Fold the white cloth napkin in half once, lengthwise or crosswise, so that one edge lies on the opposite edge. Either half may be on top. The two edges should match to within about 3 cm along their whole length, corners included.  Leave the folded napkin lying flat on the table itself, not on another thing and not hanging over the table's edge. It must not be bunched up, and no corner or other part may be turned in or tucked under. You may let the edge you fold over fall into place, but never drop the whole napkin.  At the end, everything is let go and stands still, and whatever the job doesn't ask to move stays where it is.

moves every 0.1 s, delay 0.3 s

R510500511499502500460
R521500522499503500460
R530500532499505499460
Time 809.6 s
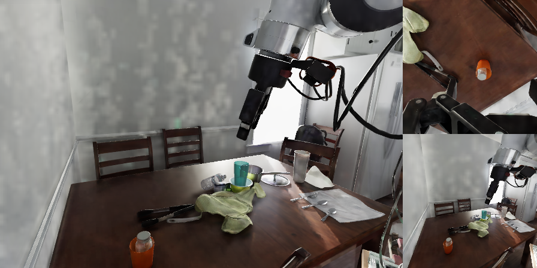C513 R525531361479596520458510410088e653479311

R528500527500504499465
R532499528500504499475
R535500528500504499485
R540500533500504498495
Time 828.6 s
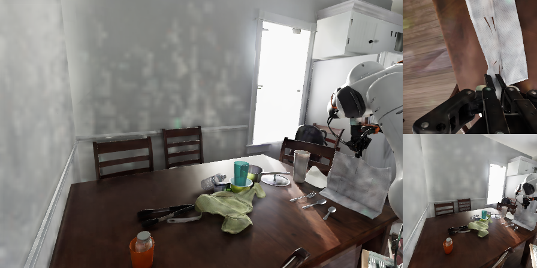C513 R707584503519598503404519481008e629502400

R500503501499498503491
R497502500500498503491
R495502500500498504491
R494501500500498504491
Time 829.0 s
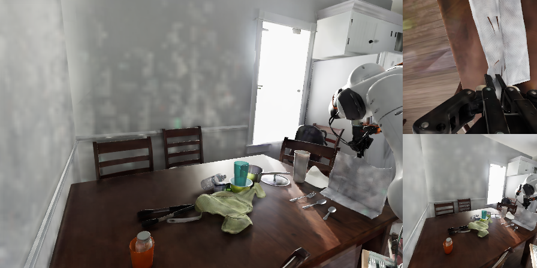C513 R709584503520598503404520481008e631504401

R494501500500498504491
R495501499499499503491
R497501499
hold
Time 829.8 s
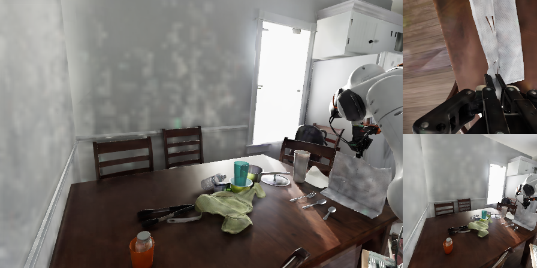C513 R708585503517599503404517479008e631504402

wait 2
R509509505501500498491
R517520511501500496491
R523533514502500494491
R526542516502500492491
R523544515502500492491
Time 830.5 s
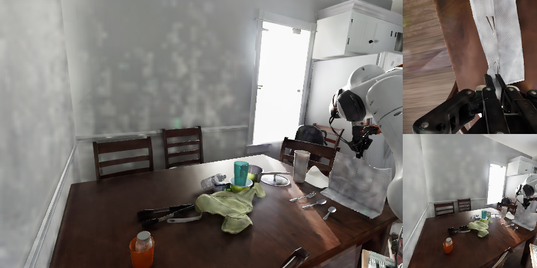C513 R709586504517599503404517479008e632506402

R520545513503499491491
R517544512504500490491
R513538510504500491491
R495531503505501487491
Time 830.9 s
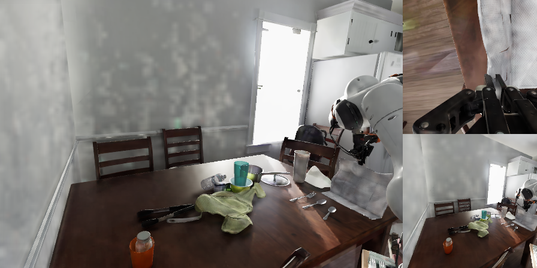C513 R716597506523597503405523479008e633512406

R477524498506501483491
R462520492505501480491
R452518486504501479491
R454516483504501480491
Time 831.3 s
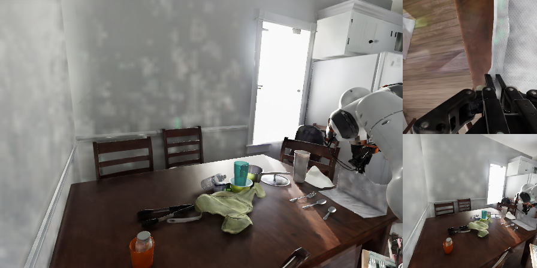C513 R719609509533594506408533479008e631519409

R461520481504501481491
R468524480505501482491
R473526481504500483491
R482520484504500486491
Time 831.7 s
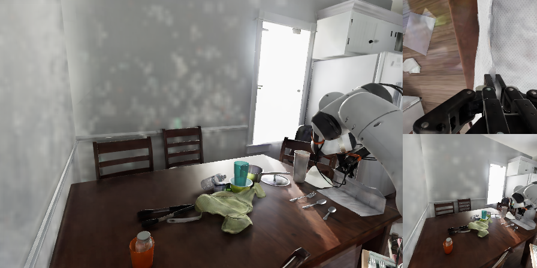C513 R706615509550586510416550481008e614519410

R487518487503500489491
R491514490503500491491
R494512491503500493491
R494510492503500494491
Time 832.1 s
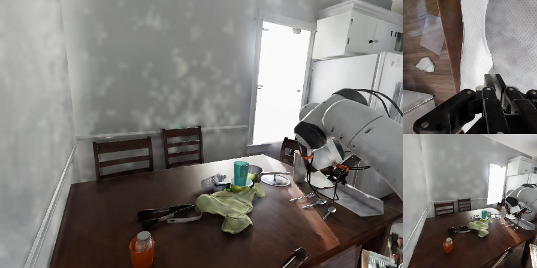C513 R696624506561578512424562482008e600525409

R495508493502500495491
R495506493502500495491
R495504494502499496491
R495503495502499496491
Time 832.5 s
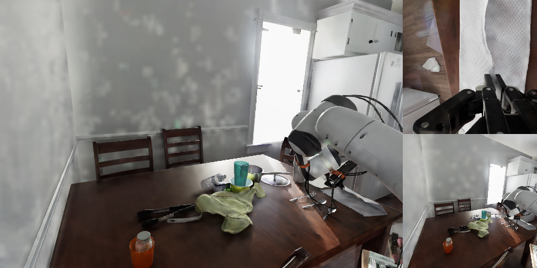C513 R694629504565575512427566483008e595530409

R495503494502499496491
R495502494502499496491
R496500495502499496491
R498498495502499497491
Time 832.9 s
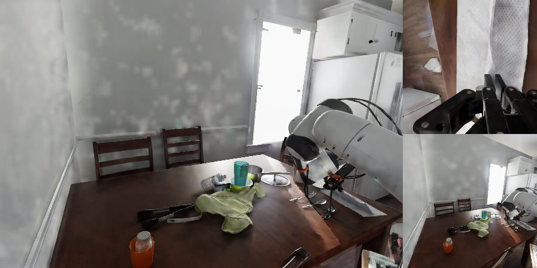C513 R693632504567573512428568483008e593533409

R499496495502500498491
R500495495502500498491
R500494495
R499495495
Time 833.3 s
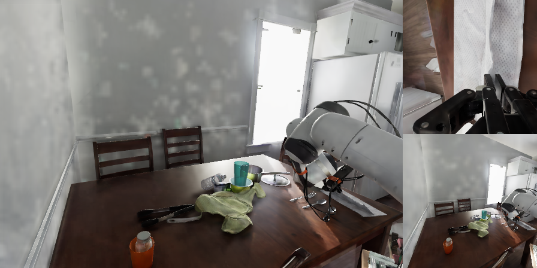C513 R692634504568572513430569483008e591535408

R498496495
R497497496
R497498497
R498498498
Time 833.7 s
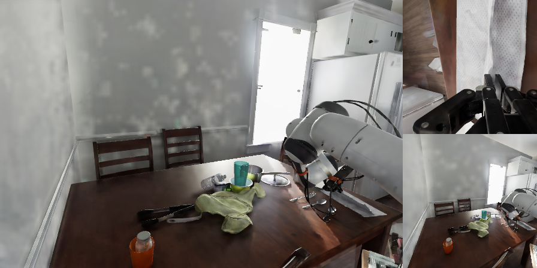C513 R692633503569571513431570484008e591535408

R499498499
hold
hold
hold
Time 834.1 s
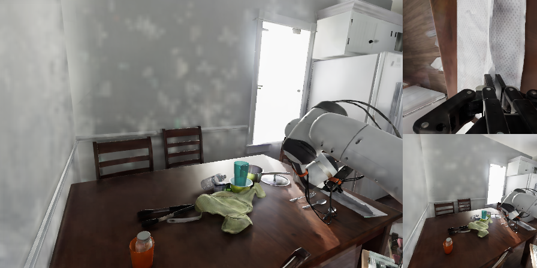C513 R692633502570570514432571485008e590535408

hold
R500502501
R500503501
R500503501
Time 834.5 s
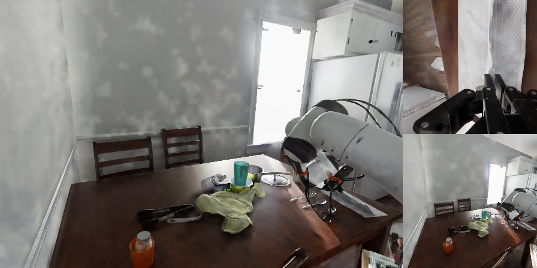C513 R692632502570570514431571485008e590534408

R500503501
R500503501
R500502501
hold
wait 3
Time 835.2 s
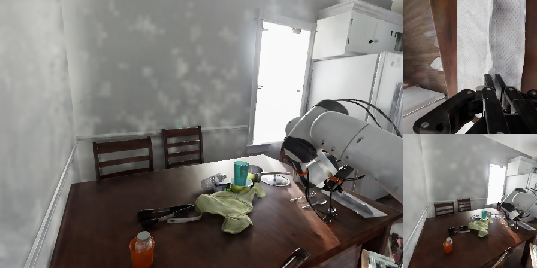C513 R692633502569571514431571485008e590534408

R500500502500499500531
R500500501500499500531
R500500500500500500530
R500500500500500500521
R500500500500500500511
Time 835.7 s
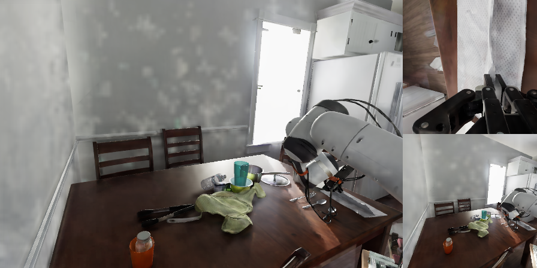C513 R691633502569571514431571485014e590534408

hold
hold
hold
hold
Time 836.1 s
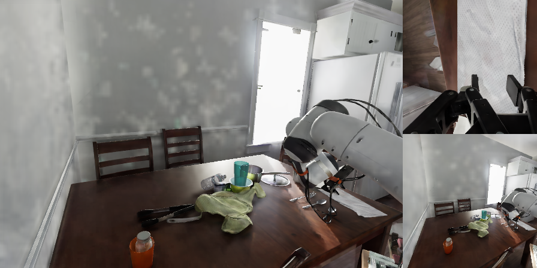C513 R691633503569571514431571484040e590534408

hold
hold
hold
hold
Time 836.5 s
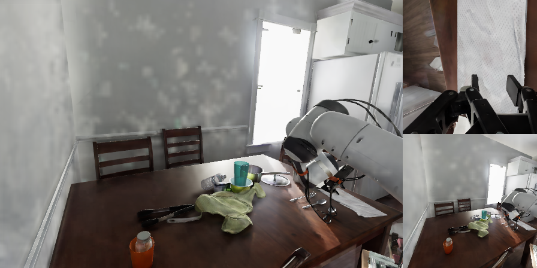C513 R692633503569571514431571484040e591533408

R491480496499500508500
R483460493497500516500
R477440485496501523500
R473427476495501529500
R471424468494501531500
R469426462494500532500
R469431459494499532500
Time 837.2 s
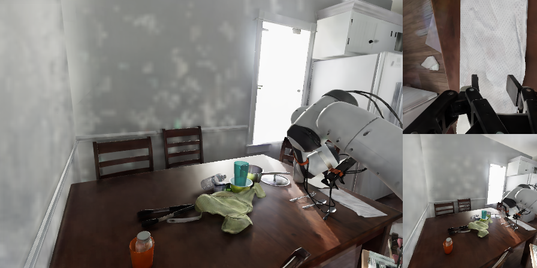C513 R690623503562578513424563483040e595522405

R469436459494499531500
R475460468495499523500
R481482478497500514500
R486502486498500506500
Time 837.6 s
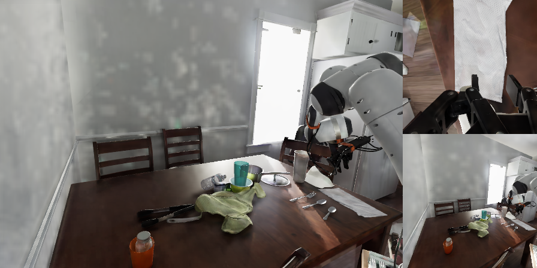C513 R685598496537593507409538481040e606498394

R489514490497501502500
R491518491496501500500
R495516493497501500500
R498511494498502499500
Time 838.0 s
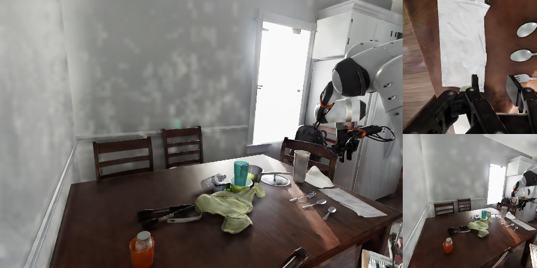C513 R681586491522597507405523479040e614487385

R501506497
R501502499
hold
R502498501
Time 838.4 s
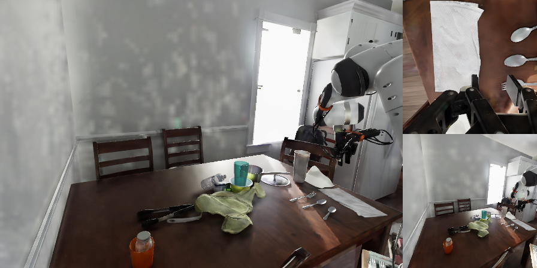C513 R679590489521598505405521478040e614487385

R503498501
R502499501
R502500501
hold
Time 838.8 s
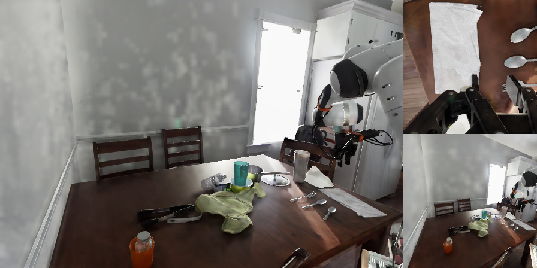C513 R679591489521598504405522479040e613488386

hold
hold
hold
hold
hold
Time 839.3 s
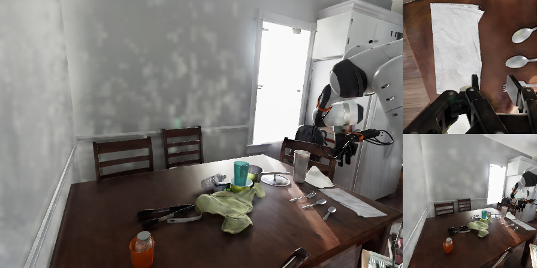C513 R679591489522597504405522480040e613488386

hold
hold
hold
hold
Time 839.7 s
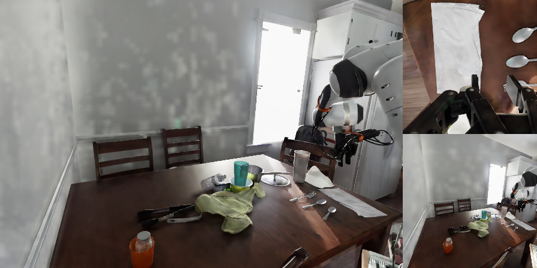C513 R680591489522597504405522480040e613488386

hold
hold
hold
hold
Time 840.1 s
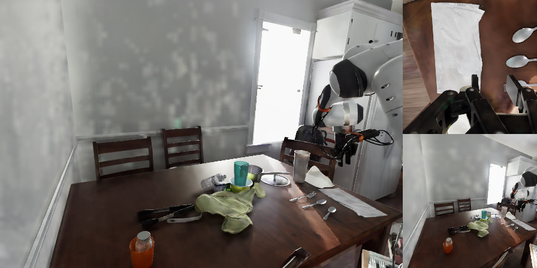C513 R680591489522597504405522480040e613488386

hold
hold
hold
hold
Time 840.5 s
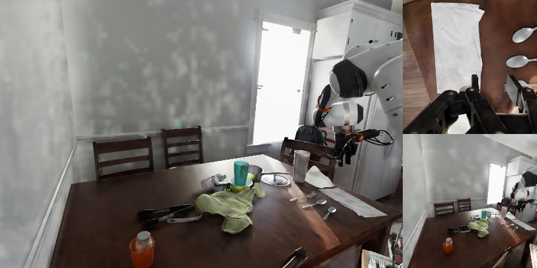C513 R680591489522597504405522480040e613488386

done
